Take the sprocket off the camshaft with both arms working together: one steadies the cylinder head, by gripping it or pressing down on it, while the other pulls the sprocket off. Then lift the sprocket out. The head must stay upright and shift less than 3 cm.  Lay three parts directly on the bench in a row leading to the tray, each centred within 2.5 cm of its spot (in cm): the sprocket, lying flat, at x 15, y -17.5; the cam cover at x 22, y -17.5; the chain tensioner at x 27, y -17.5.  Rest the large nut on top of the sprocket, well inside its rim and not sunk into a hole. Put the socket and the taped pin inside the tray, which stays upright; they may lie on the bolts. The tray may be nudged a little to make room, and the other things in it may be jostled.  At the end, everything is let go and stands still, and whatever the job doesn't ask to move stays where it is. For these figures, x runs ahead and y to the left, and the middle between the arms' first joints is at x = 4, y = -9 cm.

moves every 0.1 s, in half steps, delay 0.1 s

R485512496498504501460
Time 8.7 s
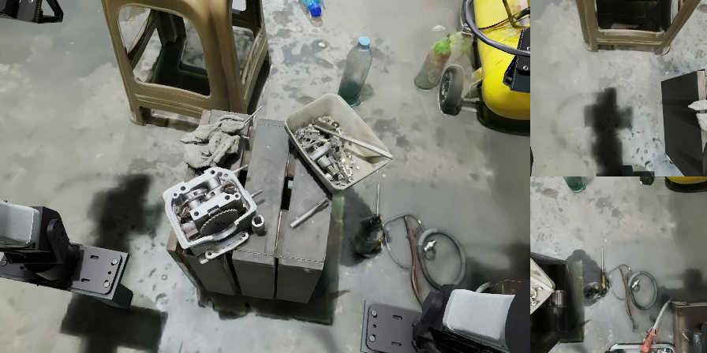C564 R587606334508588547598501482098 L414607367510590543598499480098

R467524490499510503460
R448540481497516503460
R437542475498522505462
R440538478500526504472
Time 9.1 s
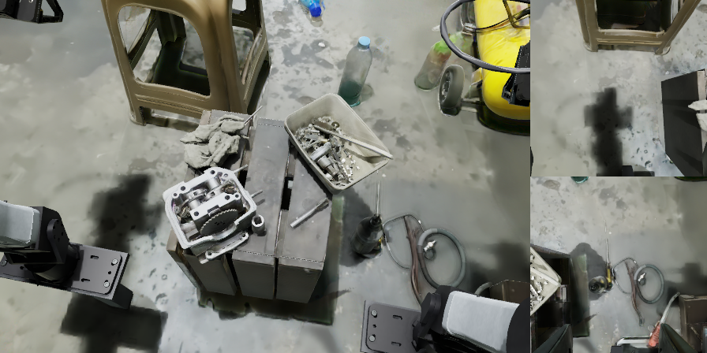C564 R579613332506590544598502480031 L414607367510590543598499480098

R446540480500532504490
R446544481500534504500
R445546478500536504500
R447544477502538504500
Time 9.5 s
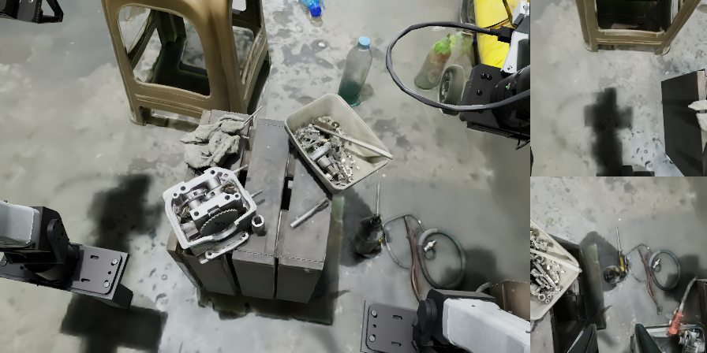C564 R567621329508591540596504472022 L414607367510590543598499480098

R448544479502540504500
R449544478502540504500
R450546480500540504500
R449548478500540504500
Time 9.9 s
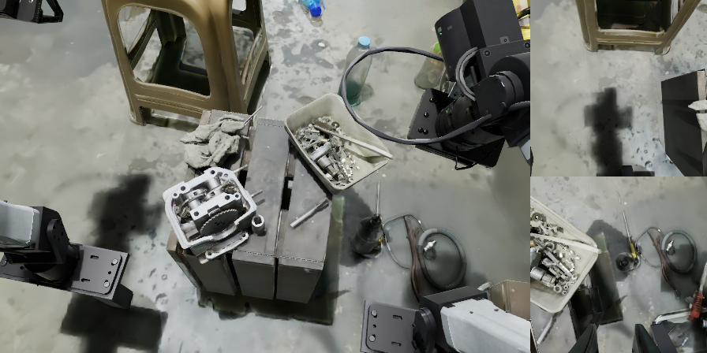C564 R555629325510593536592505461022 L414607367510590543598499480098

R450548480500540504500
R448552479499540503500
R448554481499540503500
R448554481499540503500
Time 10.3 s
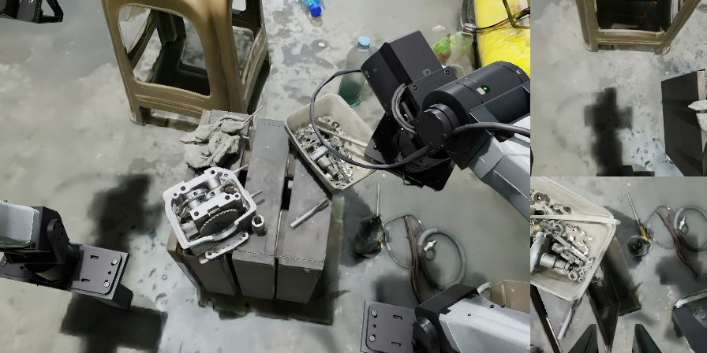C564 R544637321511594533586507450022 L414607367510590543598499480098

R448554481499540503500
R446554481499538503500
R446554480499536503500
R448554479501536502500
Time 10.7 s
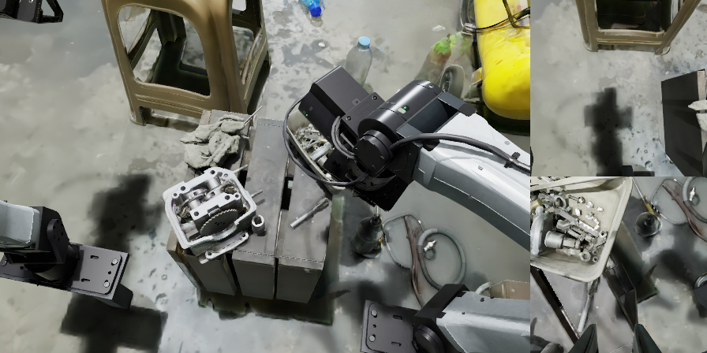C564 R532646318512595529578509438022 L414607367510590543598499480098

R448556479500536500500
R453554481500534500500
R471538488500528500500
R481534491500524500500
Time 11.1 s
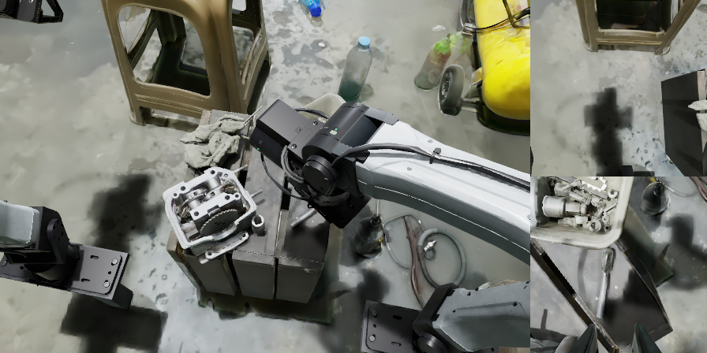C564 R522655315513596526570510429022 L414607367510590543598499480098

R486532493499520498500
R487536490497516497500
R491536489496514495500
R495530487496512495500
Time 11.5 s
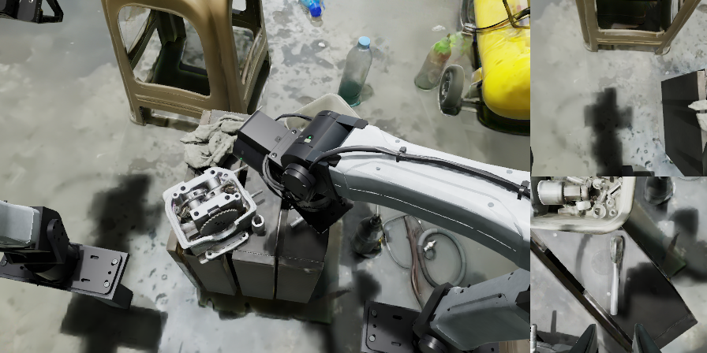C564 R518659316513596525563512423022 L414607367510590543598499480098

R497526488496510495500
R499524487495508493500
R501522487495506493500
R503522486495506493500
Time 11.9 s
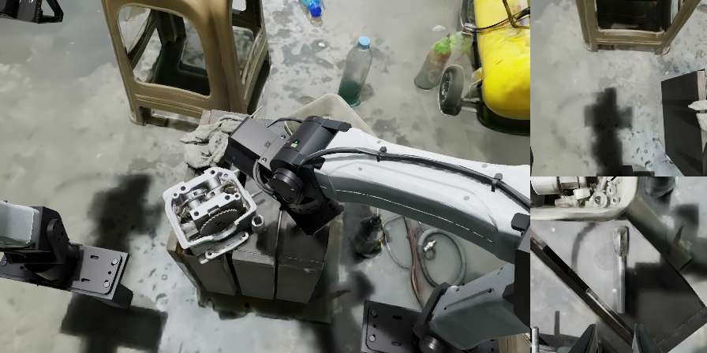C564 R515662316513596525560512421022 L414607367510590543598499480098

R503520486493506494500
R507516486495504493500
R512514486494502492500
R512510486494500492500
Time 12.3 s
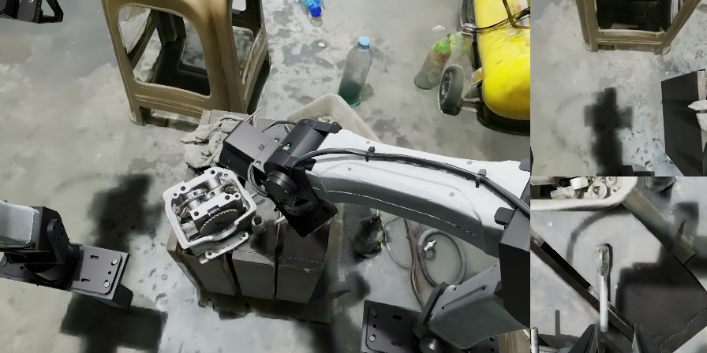C564 R514663316512596524558513420022 L414607367510590543598499480098

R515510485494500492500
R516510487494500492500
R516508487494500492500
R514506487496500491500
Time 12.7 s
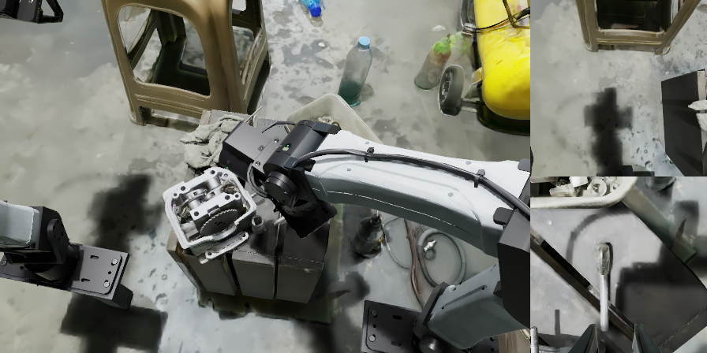C564 R514663316513596524558512419022 L414607367510590543598499480098

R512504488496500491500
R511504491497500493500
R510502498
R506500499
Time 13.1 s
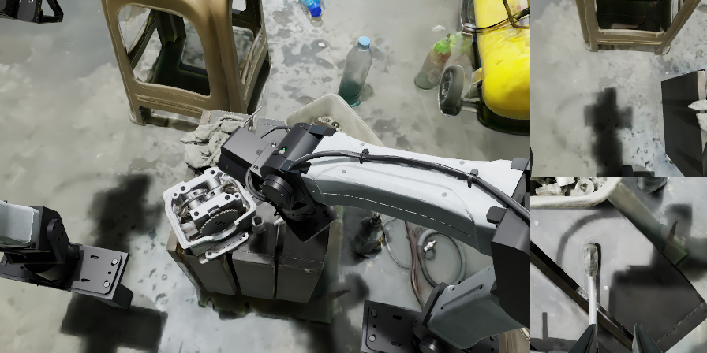C564 R515664314516596522558509419022 L414607367510590543598499480098

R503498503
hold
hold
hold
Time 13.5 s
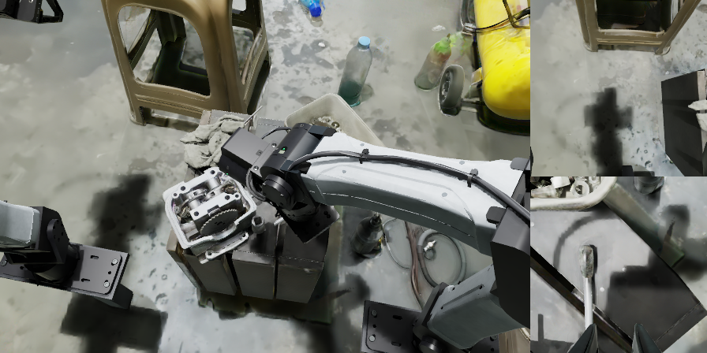C564 R516664314516596521558508419022 L414607367510590543598499480098

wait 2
R488516514501498506500
R479532522498496512500
R469548529498496516500
R465552530497494519500
R466538523498494520500
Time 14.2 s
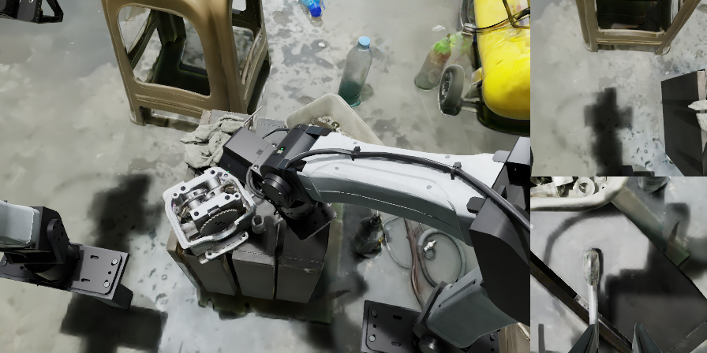C564 R514670317514597520558508419022 L414607367510590543598499480098

R471532519499494518500
R476528515499494513500
R479530513500494511500
R484528509499496509500
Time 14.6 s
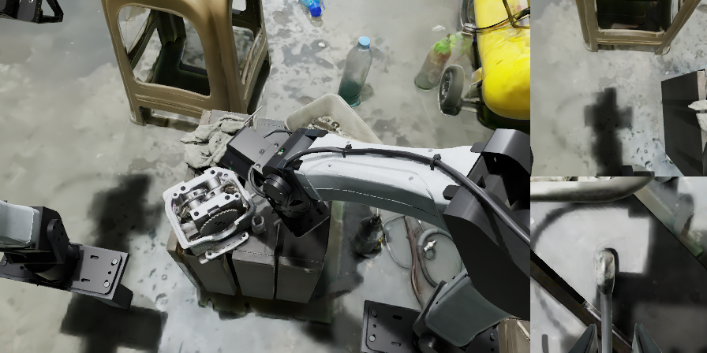C564 R512675319510597521559511420022 L414607367510590543598499480098

R487524510499496509500
R487520510499496509500
R488516507499496507500
R490516507499496507500
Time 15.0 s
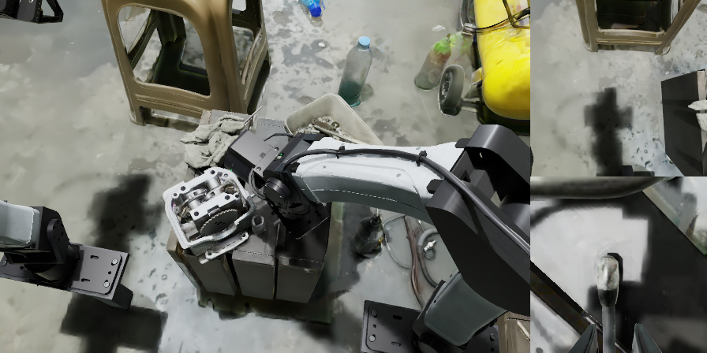C564 R512678320510597521559511420022 L414607367510590543598499480098

R490518507499498507500
R492518506499498507500
R491514504499498507500
R490508502499496507500
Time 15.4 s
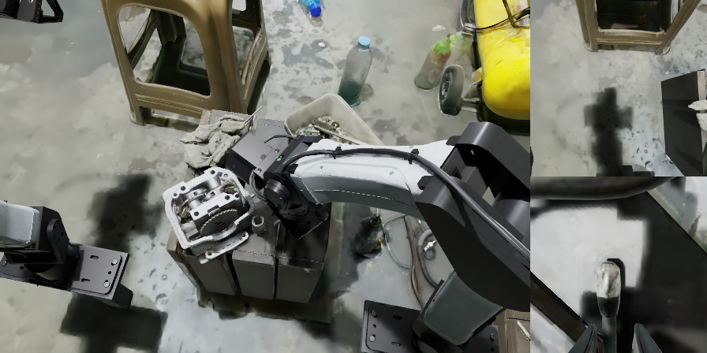C564 R512680320510597521559512420022 L414607367510590543598499480098

R490504502499496507500
R490504502496496506500
R492504501496498506500
R492502501
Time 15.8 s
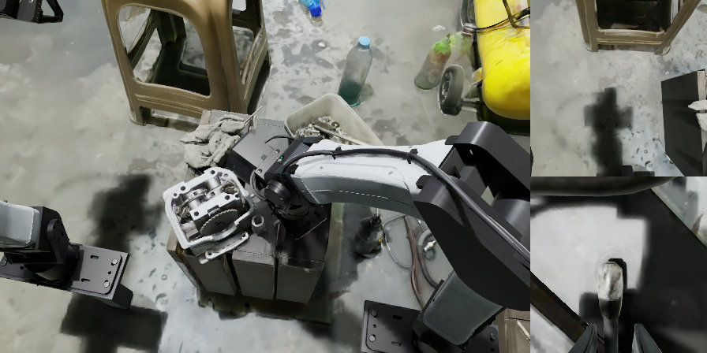C564 R512681320508598521559512420022 L414607367510590543598499480098

R494500501
R496500500
hold
hold
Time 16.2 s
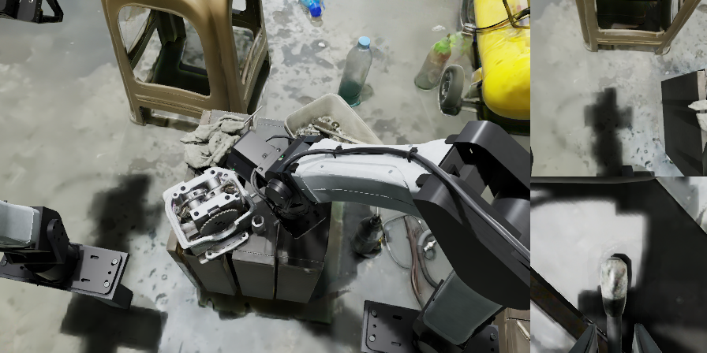C564 R511681320506598520559512420022 L414607367510590543598499480098

hold
hold
R501500502502500499479
R501500502502500499479
R501500502502500499494
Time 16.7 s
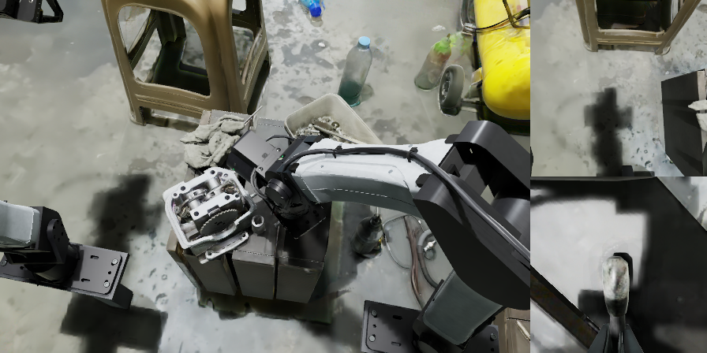C564 R511681320506598520559512421007 L414607367510590543598499480098

R501500502502500499494
R501500502502500499494
R501478502
R503454501
R506420508
R505388517
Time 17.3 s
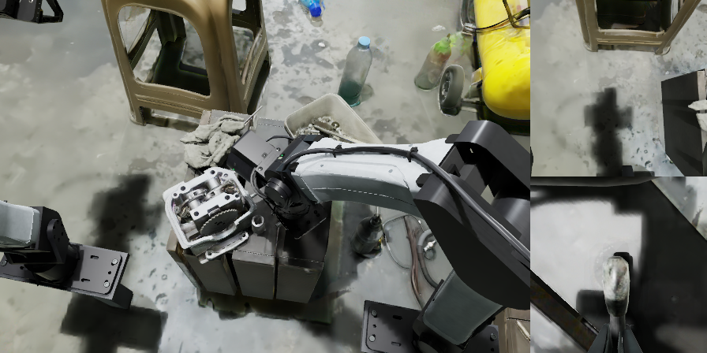C564 R512679320508598518560510420007 L414607367510590543598499480098

R513374545503502503494
R526378561
R535420572498502496494
R536456569496500495494
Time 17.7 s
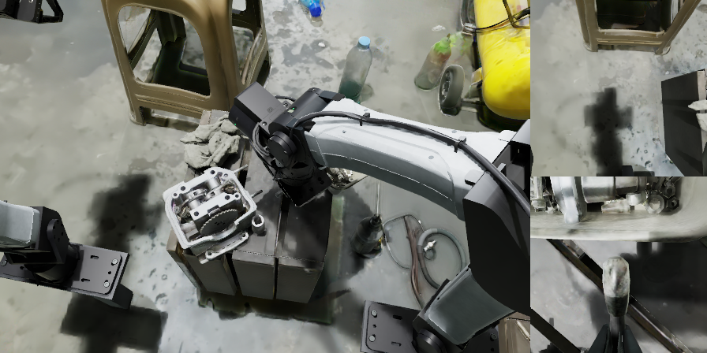C564 R513661332505597523556516419007 L414607367510590543598499480098

R532486565493496494494
R526498567494494496494
R519494575496494500494
R515488581
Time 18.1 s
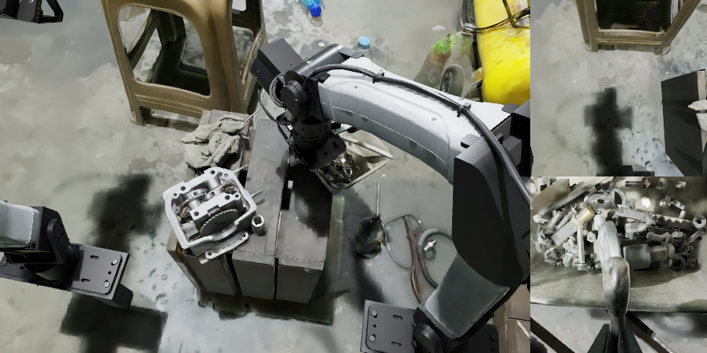C564 R519661343509598520555512417007 L414607367510590543598499480098

R510490580
R507496569499496503494
R504500555
R501498543
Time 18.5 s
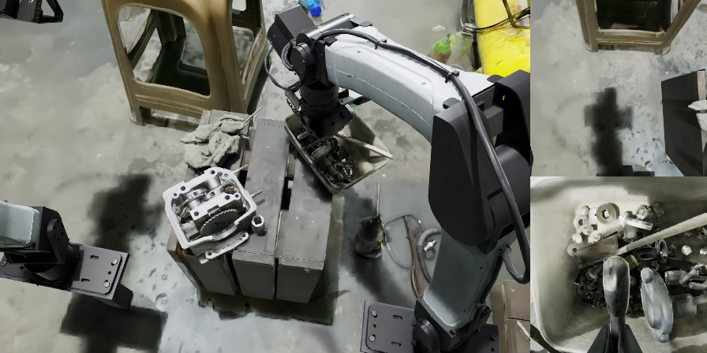C564 R522661356509598520554512417007 L414607367510590543598499480098

R499502533
R497502528
R495506524
R492504523
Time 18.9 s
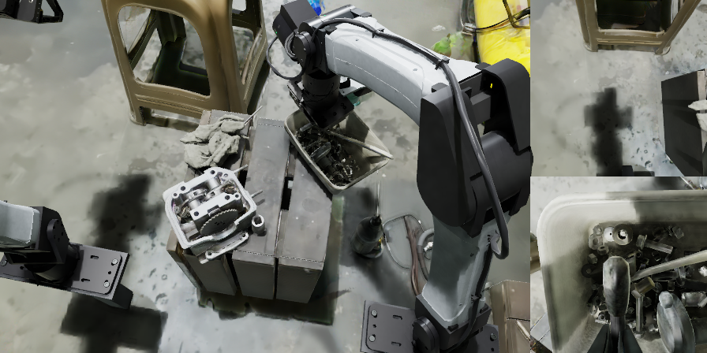C564 R523664360509598518555510417007 L414607367510590543598499480098

R491502525504498505494
R489498526504498505494
R488498529507498506494
R489498526505498507494
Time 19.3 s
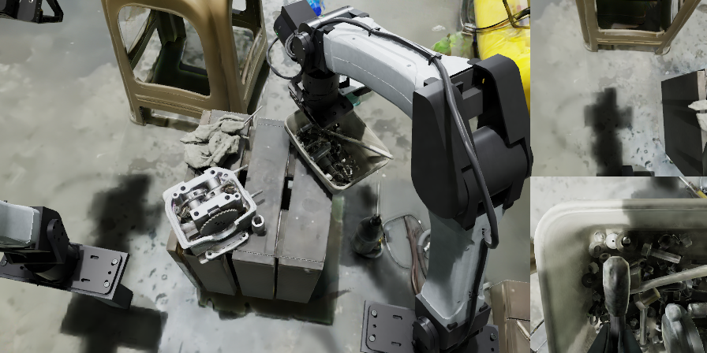C564 R523666361510598518556509418007 L414607367510590543598499480098

R492496521504500505494
R490492517504500505494
R489490515504500505494
R490488513504500505494
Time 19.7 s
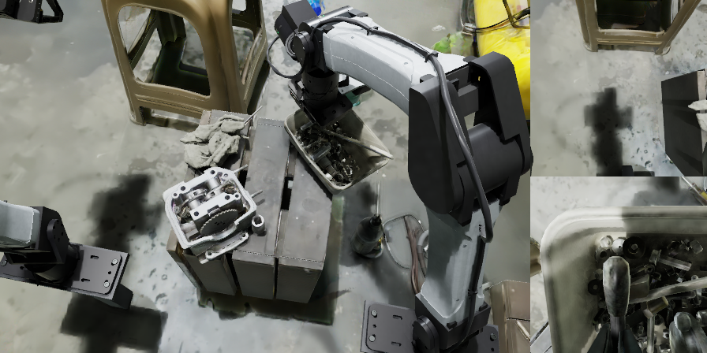C564 R523667363509598518556510418007 L414607367510590543598499480098

R490488513504500505494
R491490510
R493496505
hold
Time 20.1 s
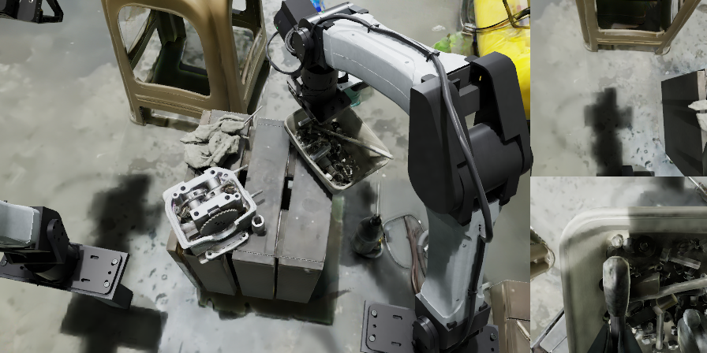C564 R522665364508598520556512418007 L414607367510590543598499480098

hold
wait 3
R502512504
R501524506
R502526506
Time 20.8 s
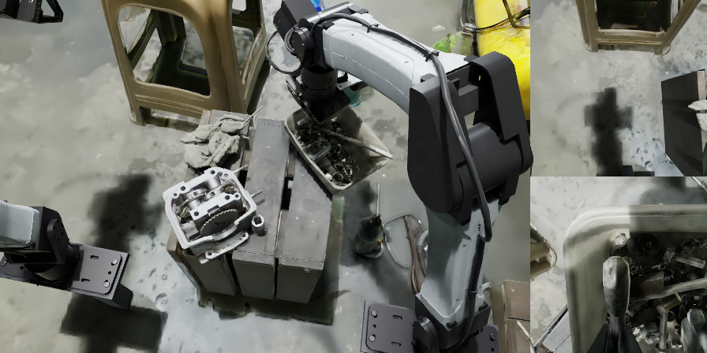C564 R522666365507598520556513418007 L414607367510590543598499480098

R503528503
R506526499
R507528497
R508530494
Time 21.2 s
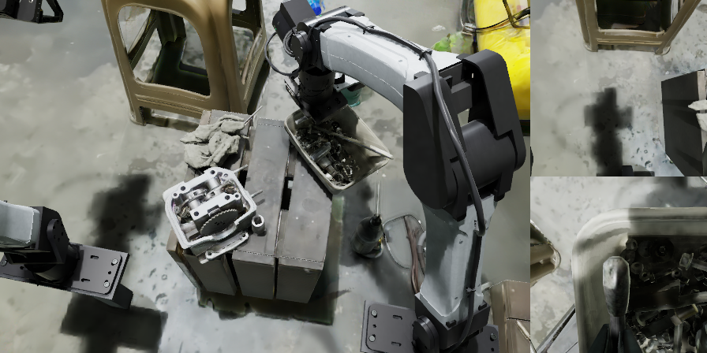C564 R521668367506598521555514418007 L414607367510590543598499480098

R510530493
R510530493
R508528494
R508522492
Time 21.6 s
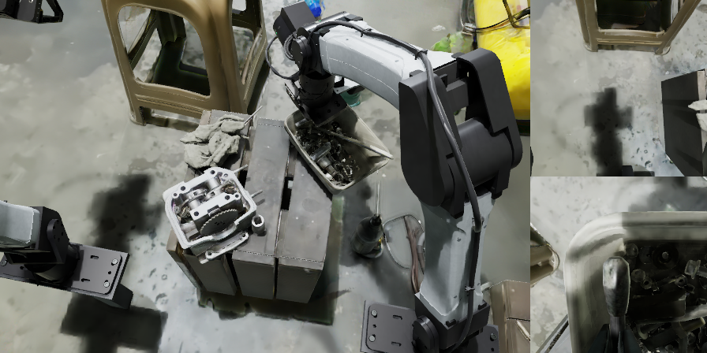C564 R521671367507598521555514418007 L414607367510590543598499480098

R507518491
R509514490
R508514488
R508512488
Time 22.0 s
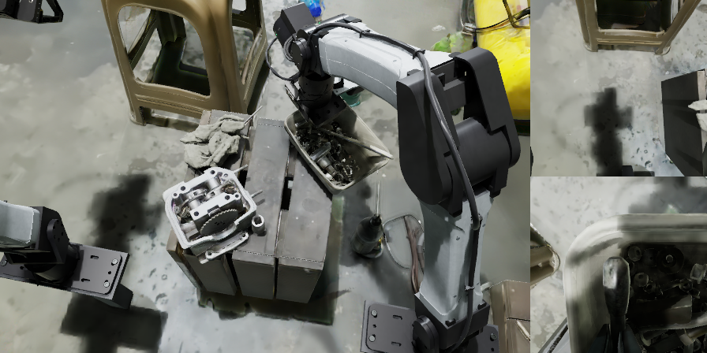C564 R521672368506597521555514418007 L414607367510590543598499480098

R510512487
R509510490
R506506493
hold
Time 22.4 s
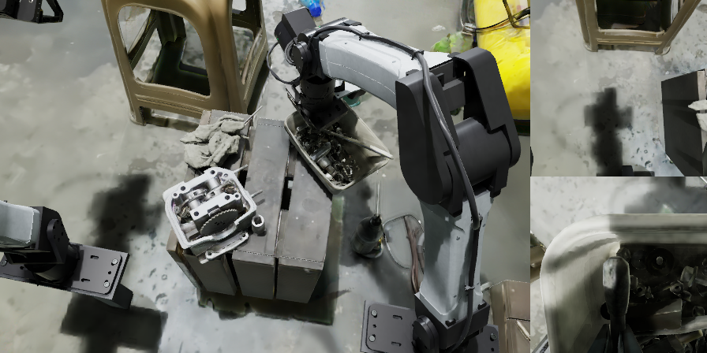C564 R522674366507598519555512418007 L414607367510590543598499480098

hold
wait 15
R498496501500500500514
R498496501500500500509
R498496501500500500507
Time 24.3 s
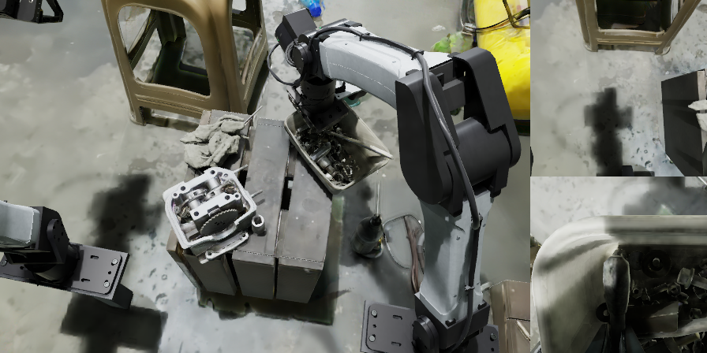C564 R522674366507598519556512418017 L414607367510590543598499480098

hold
hold
hold
R498472494
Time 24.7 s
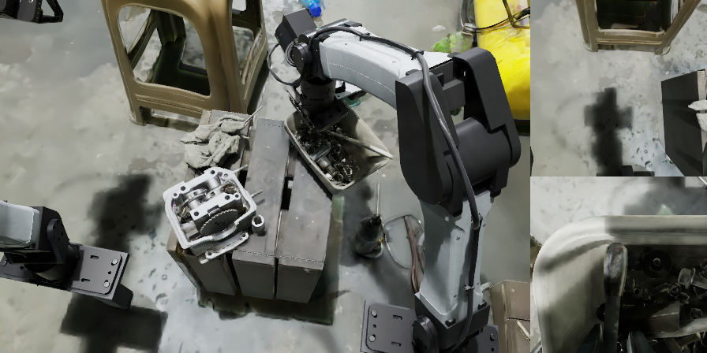C564 R522674366507598519556512418016 L414607367510590543598499480098

R495446489
R494420481
R493400473
R492414462509486501500
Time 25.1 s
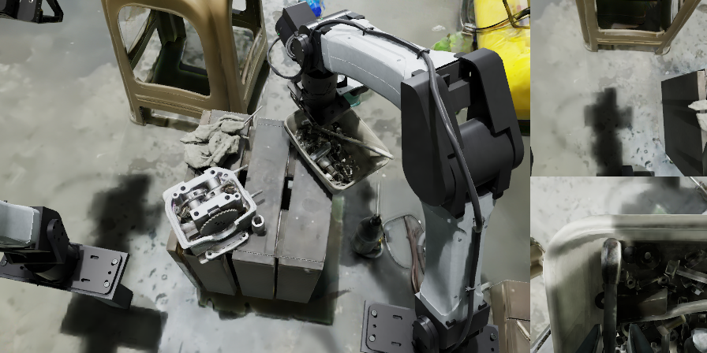C564 R523666364508598518556511418016 L414607367510590543598499480098

R491436454512472497500
R495468443513458495500
R497490442513450490500
R495498448516446491500
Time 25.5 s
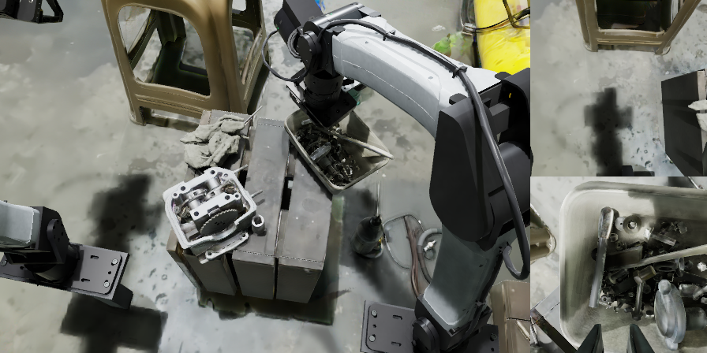C564 R522659354505597523568513428016 L414607367510590543598499480098

R490494456521446493500
R488490462524444494500
R486486462525444493500
R486488462526444495500
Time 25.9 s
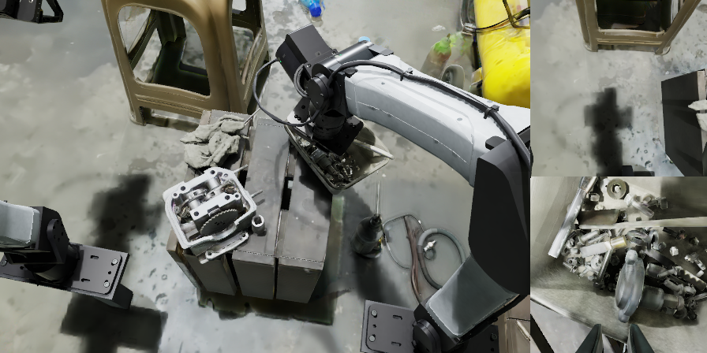C564 R522659344501596529585514450016 L414607367510590543598499480098

R486490462525444493500
R488492462524444494500
R485490461524444494500
R487490460524444494500
